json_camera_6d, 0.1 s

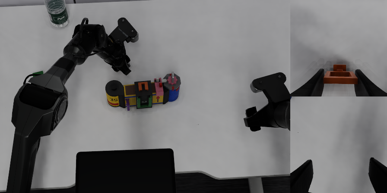R 288 38 1062, -13 -1 99, 96 -27 12, 68. L -67 -105 1293, 31 22 93, 58 73 -37, 35. Camera 1144, 0 -45 -89
{"right": {"position": [0.288, 0.038, 1.062], "rotation": [-0.263, -0.964, -0.043, 0.956, -0.266, 0.123], "gripper": 0.068}, "left": {"position": [-0.067, -0.105, 1.293], "rotation": [0.753, -0.651, -0.100, 0.581, 0.727, -0.365], "gripper": 0.035}}

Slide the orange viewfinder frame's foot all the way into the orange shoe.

{"right": {"position": [0.288, 0.038, 1.062], "rotation": [-0.263, -0.964, -0.044, 0.956, -0.267, 0.123], "gripper": 0.069}, "left": {"position": [-0.067, -0.105, 1.292], "rotation": [0.753, -0.650, -0.099, 0.580, 0.728, -0.366], "gripper": 0.022}}
